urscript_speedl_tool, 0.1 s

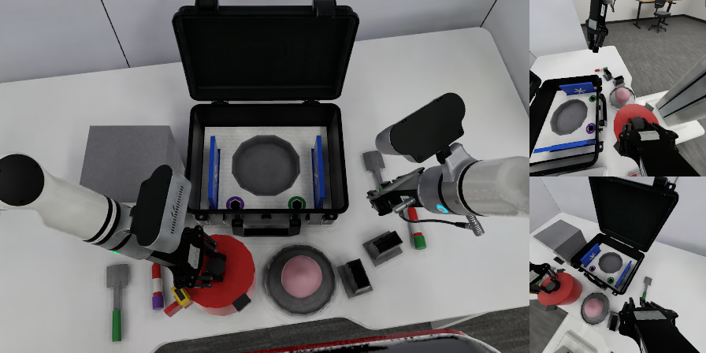R 174 630 266, -24 90 36, 84 0 55, 21. L -76 691 170, 58 81 -7, -10 -1 -100, 28. Camera 827, 0 91 42, 100 0 0

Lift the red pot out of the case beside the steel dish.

speedl(in_tool([0.000, 0.000, 0.000, 0.00, 0.00, 0.00]), a=5) # right
rq_move(164) # right
speedl(in_tool([-0.055, -0.014, 0.061, 0.02, 0.05, 0.19]), a=5) # left
rq_move(253) # left
